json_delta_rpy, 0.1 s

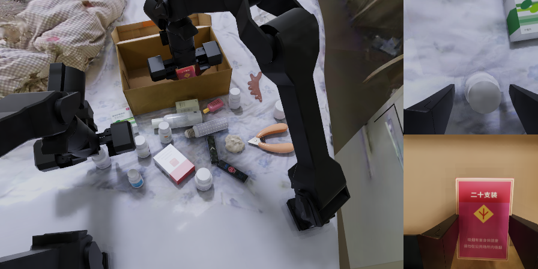R 424 -68 36, 16 -9 -98, 1 -100 9, 45. L 238 185 42, 26 0 -97, 0 -100 1, 57. Camera -84 30 552, 52 -14 -85, -26 -96 0

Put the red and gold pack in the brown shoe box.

{"right": {"position": {"x": -0.2, "y": 0.0, "z": -2.1}, "grip": 0.49}, "left": {"position": {"x": 0.0, "y": 0.1, "z": -1.4}, "grip": 0.60}}
